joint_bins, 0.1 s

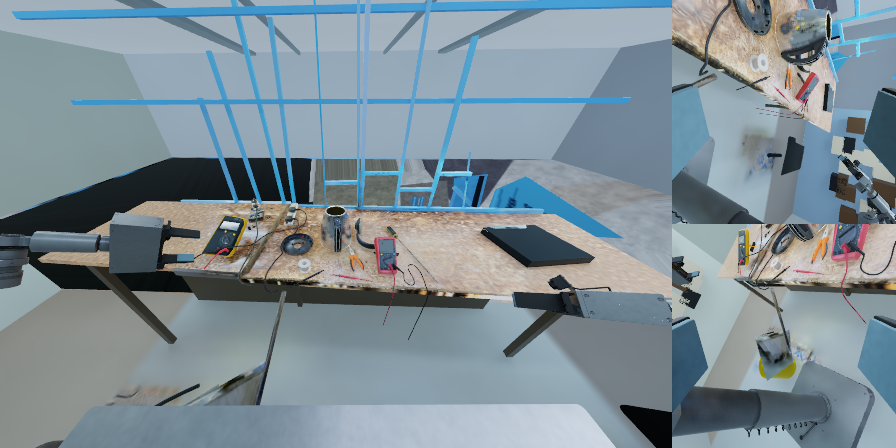R joints 85 22 49 112 19 44 -85, 315 -408 278, 43 77 -47, 42 -63 -66, 82. L joints -75 23 111 -104 -16 -43 -143, 478 414 297, 47 -74 -47, 13 -47 87, 82. Torso joints 267. Base. Head 0 34. Camera 67 -1 650, 83 0 -56, 0 -100 0

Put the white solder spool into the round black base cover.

128 128 128 128 128 128 128 255 128 128 128 128 128 128 128 255 128 132 127 128 128 128
